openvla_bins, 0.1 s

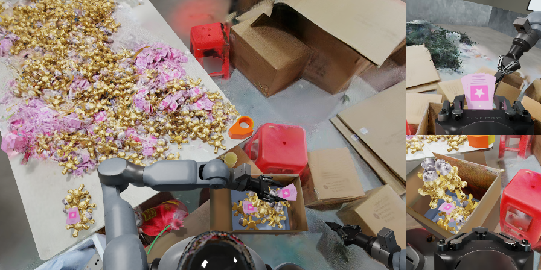R 509 361 1005, -44 -12 89, 84 -41 36, 0. L 311 225 950, 90 30 31, -7 81 -58, 53. Camera 1470, 0 -42 -91

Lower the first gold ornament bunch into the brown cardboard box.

128 128 128 128 128 128 0 127 138 151 129 121 131 31
